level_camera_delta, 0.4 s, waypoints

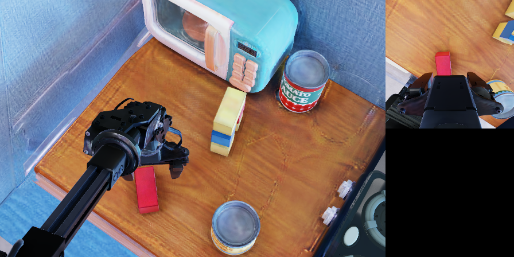R -56 697 253, 0 100 1, 100 0 6, 51. Camera 781, 0 91 41, 100 0 0

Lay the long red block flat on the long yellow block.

R490532492499494500501
